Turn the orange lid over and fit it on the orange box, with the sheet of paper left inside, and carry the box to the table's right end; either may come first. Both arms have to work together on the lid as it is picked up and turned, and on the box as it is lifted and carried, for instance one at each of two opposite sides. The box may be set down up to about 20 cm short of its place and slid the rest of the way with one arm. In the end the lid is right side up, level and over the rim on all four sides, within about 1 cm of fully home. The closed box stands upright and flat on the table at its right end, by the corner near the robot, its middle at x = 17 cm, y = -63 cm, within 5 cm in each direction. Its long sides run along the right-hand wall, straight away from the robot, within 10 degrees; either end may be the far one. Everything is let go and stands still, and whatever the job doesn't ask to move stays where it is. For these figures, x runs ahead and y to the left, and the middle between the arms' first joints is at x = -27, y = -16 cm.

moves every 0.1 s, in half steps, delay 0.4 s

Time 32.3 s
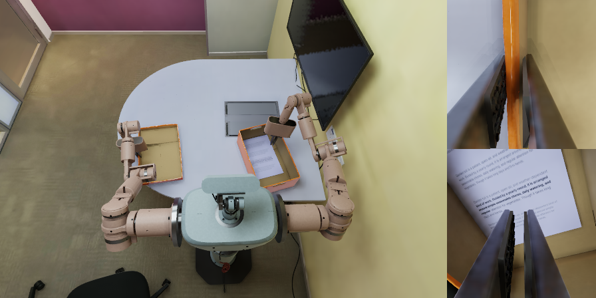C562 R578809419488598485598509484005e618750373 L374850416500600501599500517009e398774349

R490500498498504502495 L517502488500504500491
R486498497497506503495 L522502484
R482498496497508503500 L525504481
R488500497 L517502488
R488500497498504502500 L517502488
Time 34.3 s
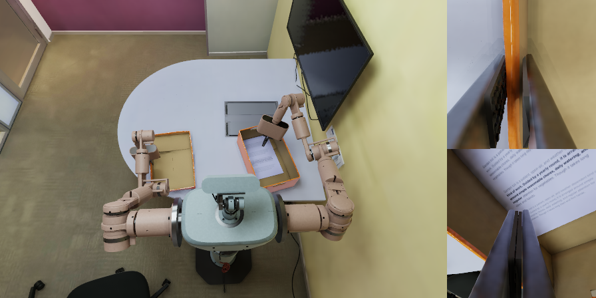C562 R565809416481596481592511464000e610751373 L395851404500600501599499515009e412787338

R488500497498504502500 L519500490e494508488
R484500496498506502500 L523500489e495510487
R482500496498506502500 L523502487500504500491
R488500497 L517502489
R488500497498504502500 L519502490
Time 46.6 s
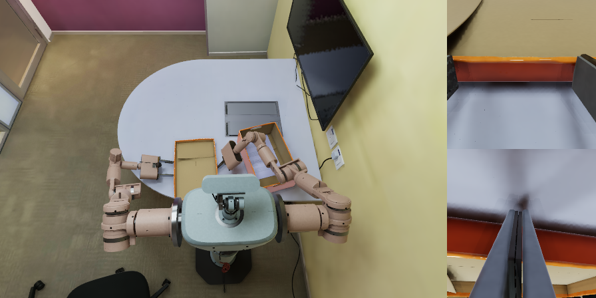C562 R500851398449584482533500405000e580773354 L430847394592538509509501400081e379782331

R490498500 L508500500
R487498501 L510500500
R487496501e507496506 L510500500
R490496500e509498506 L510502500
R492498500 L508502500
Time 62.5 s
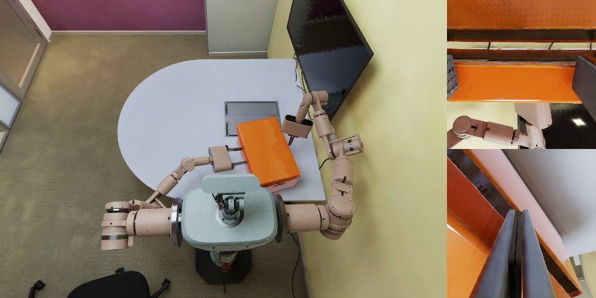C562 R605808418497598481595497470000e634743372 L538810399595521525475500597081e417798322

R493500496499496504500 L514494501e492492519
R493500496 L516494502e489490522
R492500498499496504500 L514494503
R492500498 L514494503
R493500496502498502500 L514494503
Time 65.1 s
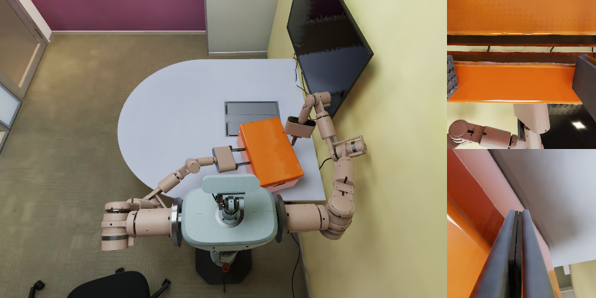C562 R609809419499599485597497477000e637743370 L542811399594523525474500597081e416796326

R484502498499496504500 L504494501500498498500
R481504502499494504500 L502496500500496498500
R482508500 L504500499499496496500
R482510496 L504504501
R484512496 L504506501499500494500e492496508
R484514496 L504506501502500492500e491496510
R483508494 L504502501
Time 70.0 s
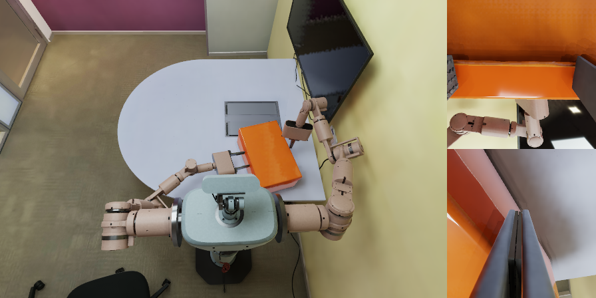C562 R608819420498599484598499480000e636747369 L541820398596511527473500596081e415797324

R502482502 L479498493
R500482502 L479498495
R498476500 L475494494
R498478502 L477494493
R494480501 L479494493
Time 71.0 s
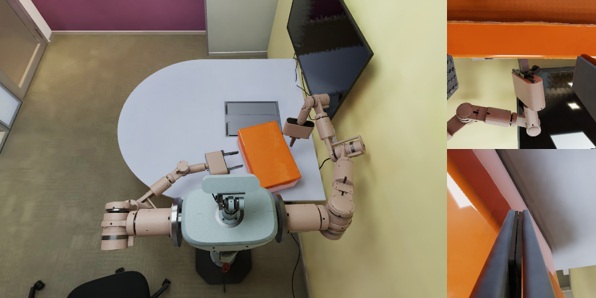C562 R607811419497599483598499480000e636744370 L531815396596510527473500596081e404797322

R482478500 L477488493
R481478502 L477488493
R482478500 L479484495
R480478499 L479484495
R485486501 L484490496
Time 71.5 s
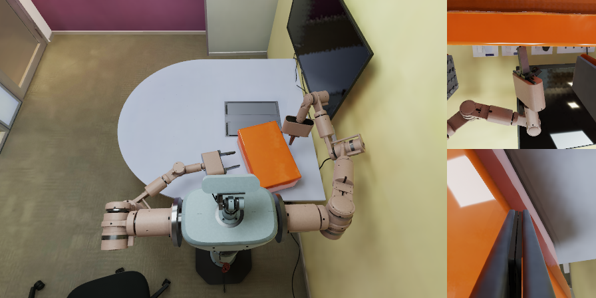C562 R604807419497599483598499480000e635742372 L526812394596510527473500596081e398796321

R494494501 L492498498
hold
hold
hold
L492498500e494500499
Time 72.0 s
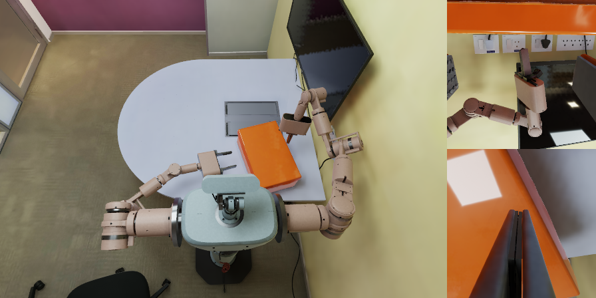C562 R600803419497599483598500480000e632740373 L522810393596510527473500596081e391795321

L467494501e469490501
L436490502e437476506
L411482504e414462509
L396472505e400448508
L392462504e396438507
L397456503e403432504
L409456502e416434499
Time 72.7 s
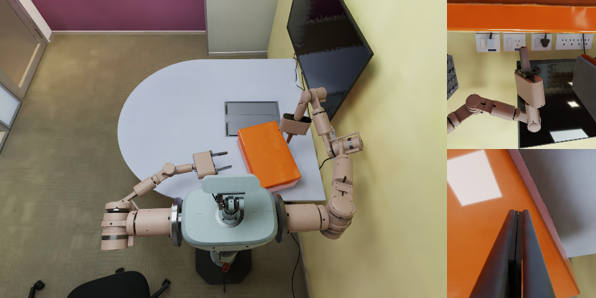C562 R600802419497599483598500480000e632740373 L508807392596510527473500596081e378789321

L428464500e435444497
L455478500e462464497
L481492502e486486499
L496498501
hold
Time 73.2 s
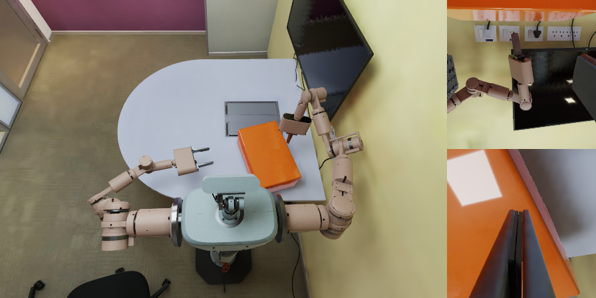C562 R600802419497599483598500480000e632740373 L485796393596510527473500596081e359777322

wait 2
R498502500e498500500
R492502500500504498500e494502501
R482506498501510496500e487506503
R470508495499512496500e479508503
R463510494499514494500e472510504
R453512491502518492500e468512505
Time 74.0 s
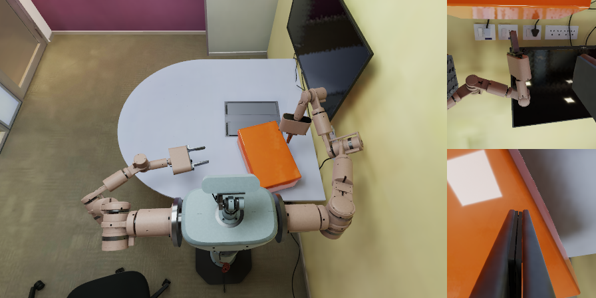C562 R599802419497599483598500478000e631740373 L484795393596510527473500596081e356774322

R447514490502522492500e464514504
R441514489502524492500e458516503
R436514485504524491500e454518502
R430512482506526491500e451518501
R426512481506528491500e447516500
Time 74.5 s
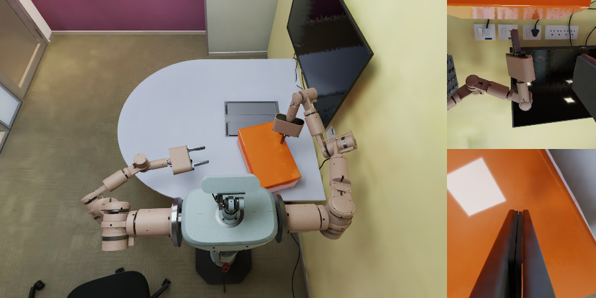C562 R587805418500599485591493458000e623743374 L484795393596510527473500596081e356774322

R425512479506528493500e445516500
R421510478508528494500e443516497
R421508476508530494500e444514495
R422506474507530495500e444514493
R424502474509528498500e448514492
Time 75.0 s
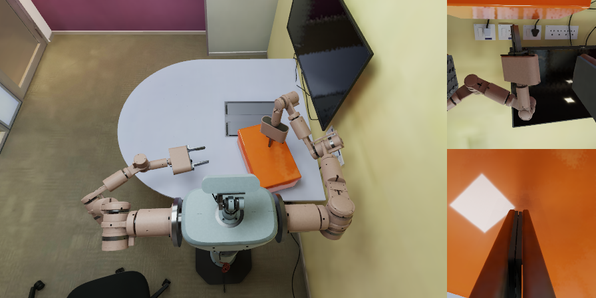C562 R569808413505599490574490434000e611747374 L484795393596510527473500596081e356774322

R426502473509528498500e451512491
R431500472508526500500e451510489
R434498473508524500500e456510488
R440498474508524502500e459508489
R448496478506520501500e465508490
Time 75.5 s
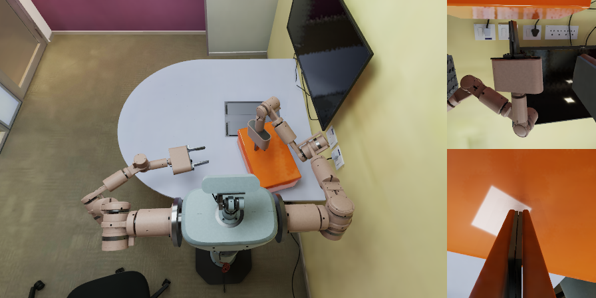C562 R551809408506600495552493415000e599750373 L484795393596510527473500596081e356774322

R457496480504516501500e469504491
R463496483504514501500e475504492
R474498488504510501500e483504494
R485500493e493504496
R495500497e498502498
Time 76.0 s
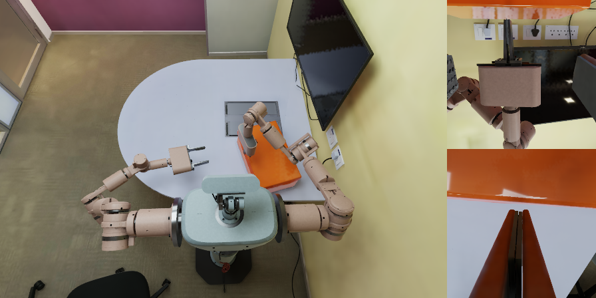C562 R537808402505600500532499405000e589752370 L484795393596510527473500596081e356774322

hold
hold
hold
hold
R500514500500502500540
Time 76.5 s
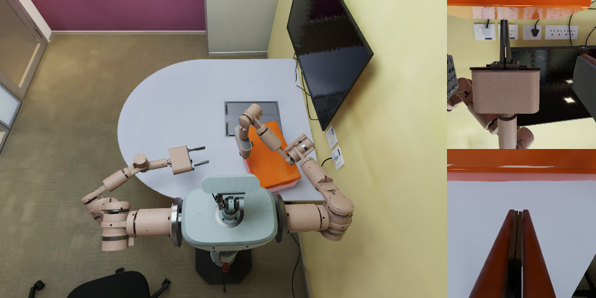C562 R533808400504600502528500404011e586753369 L484795393596510527473500596081e356774322

R502526500500502500540
R502516498500500500540
R502516498500500500540
R502524500500500500527
R502518500500500500507
R500518500
R500524500
R502516500
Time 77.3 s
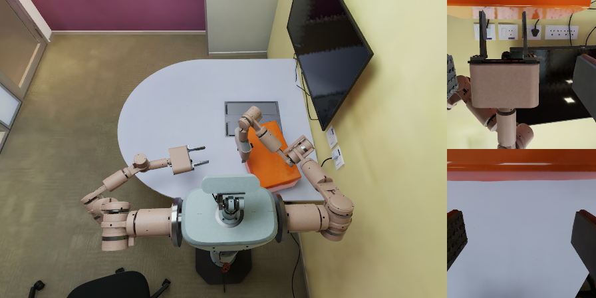C562 R533813399504600502528501404081e586755368 L484795393596510527473500596081e356774322

R504518501
R504526501
R504518499e512500503
R506514501e514500503
R509520504
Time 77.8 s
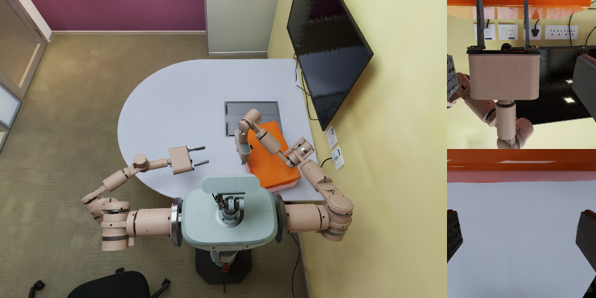C562 R533817400504600502527501404081e587758367 L484795393596510527473500596081e356774322

R512518503
R514512503
R517506506
R521502507500502500500
R524502510500506500500
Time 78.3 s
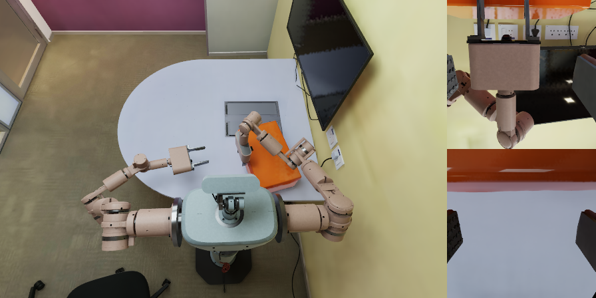C562 R536822400504600502527500404081e590759367 L484795393596510527473500596081e356774322

R526502512500508500500
R523500509500508500500
R525500508500508500500
R527502508500510500500
R525502508500508500500
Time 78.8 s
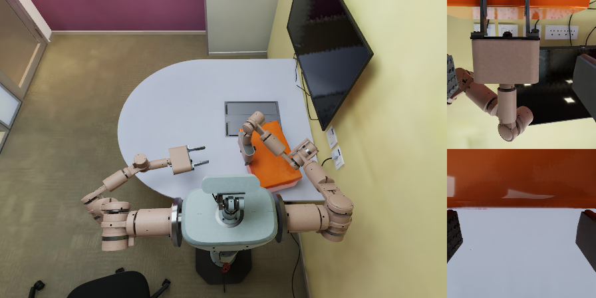C562 R540823402504600502525501403081e594760367 L484795393596510527473500596081e356774322

R525500508500508500500
R527500508498510500500
R525502508498508500500
R525502506500508498500
R527500506500508498500
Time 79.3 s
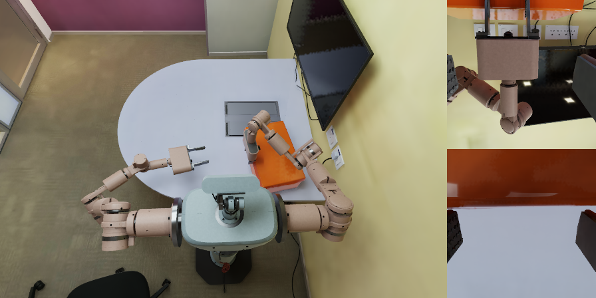C562 R546822404503600502518502402081e599761367 L484795393596510527473500596081e356774322

R525500508500506500500
R527500508500508500500
R529502507500510500500
R525502506500508500500
R525502506500508500500
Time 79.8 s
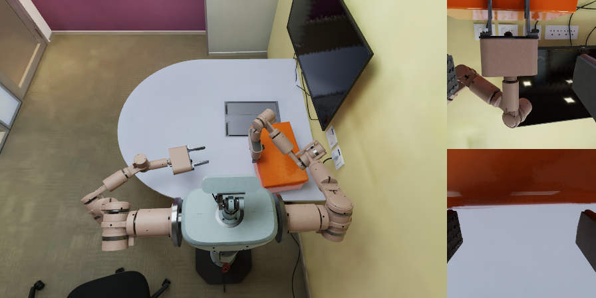C562 R552822406504600501512501401081e603761368 L484795393596510527473500596081e356774322

R529500507500508500500
R527500506500508500500
R528502504500506500500
R528502502498506500500
R526500502498506498500
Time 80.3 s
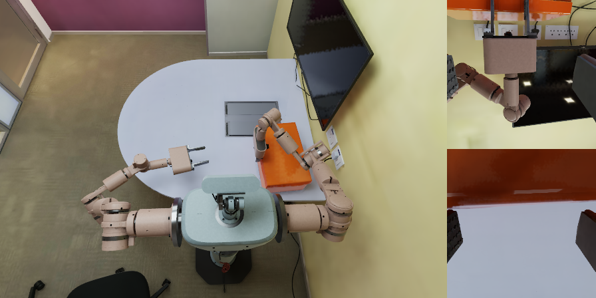C562 R559822408504600501504501400081e608762367 L484795393596510527473500596081e356774322

R527500500
R529500498
R526502496
R526502496
R530502496
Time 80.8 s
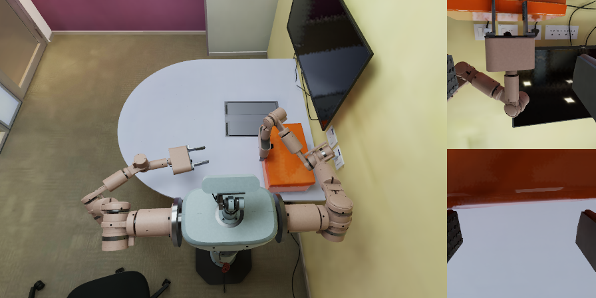C562 R566822409504600501500501400081e613762367 L484795393596510527473500596081e356774322

R526502496
R526500494
R528500494
R526502496
R526502494500500500500
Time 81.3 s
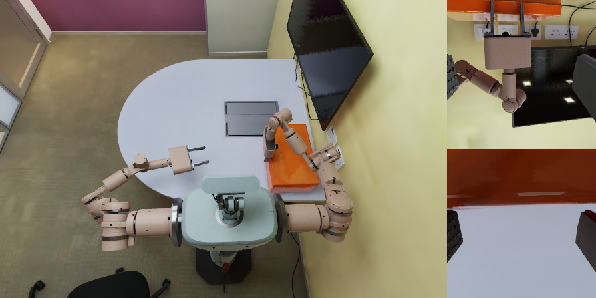C562 R572823408504600501500501400081e619763366 L484795393596510527473500596081e356774322

R528500492500498500500
R527502492
R526502494500498500500
R528500492
R527500492
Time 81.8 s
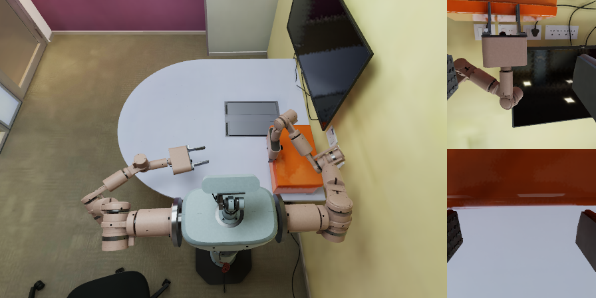C562 R578822406504600501501501400081e625764364 L484795393596510527473500596081e356774322

R518502494500498500500
R515502495
R507500497
R496500499
R486496499
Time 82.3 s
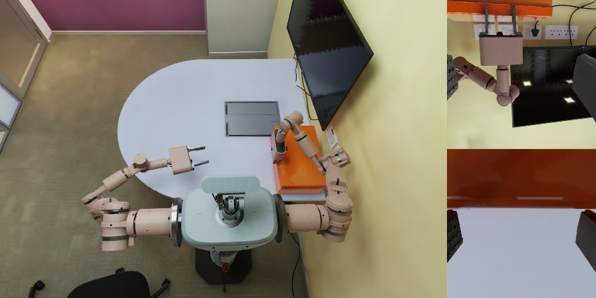C562 R583822405504600501502501400081e629764362 L484795393596510527473500596081e356774322

R480492499
R480486499
R482478500
R484476500
R485480501
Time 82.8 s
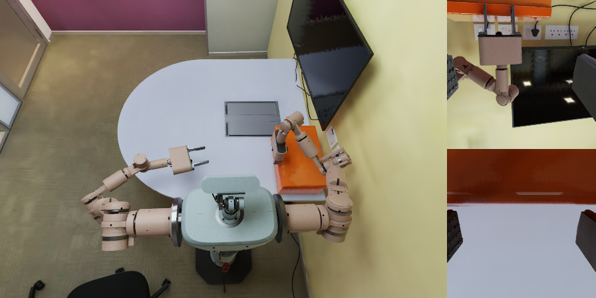C562 R582822404504600501502501400081e629764362 L484795393596510527473500596081e356774322

R487478501
R490474500
R490472500
R487472501
R489478502
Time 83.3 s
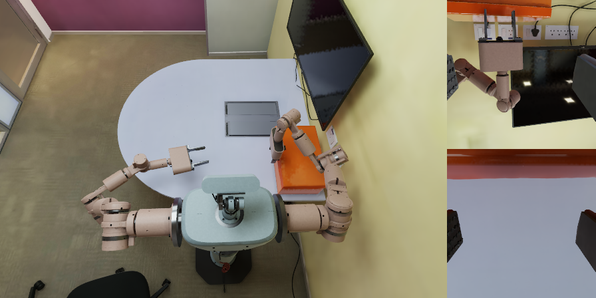C562 R579817404505600501502501400081e625762365 L484795393596510527473500596081e356774322

R492476500
R492474500
R491472502
R492472500
R492474500
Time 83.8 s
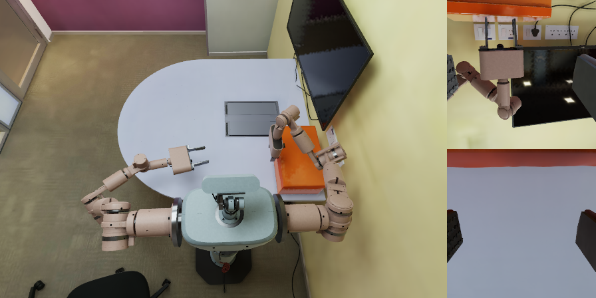C562 R576810404505600501502500400081e622759368 L484795393596510527473500596081e356774322

R494484501
R498494502
hold
hold
hold
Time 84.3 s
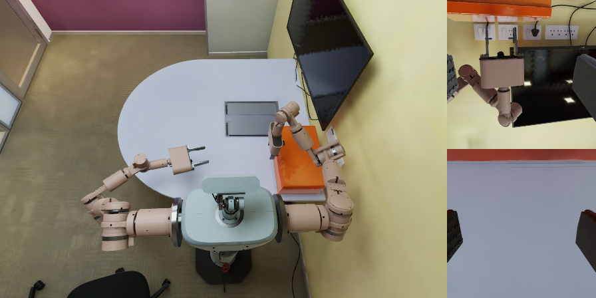C562 R575805404505600501502501400081e620756369 L484795393596510527473500596081e356773322

hold
hold
hold
hold
hold
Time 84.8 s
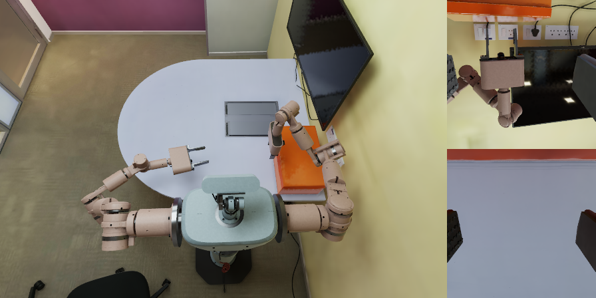C562 R575804404505600501502501400081e620756370 L484795393596510527473500596081e356773322

hold
hold
hold
hold
hold
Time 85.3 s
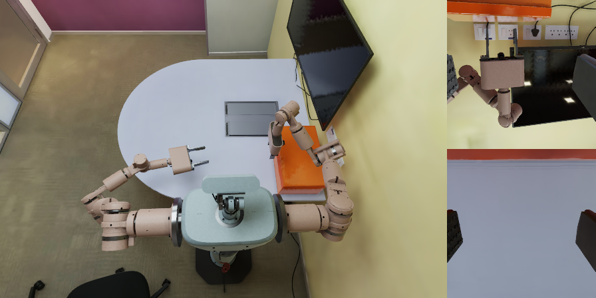C562 R574804404505600501502501400081e620756370 L484795393596510527473500596081e356773322

done
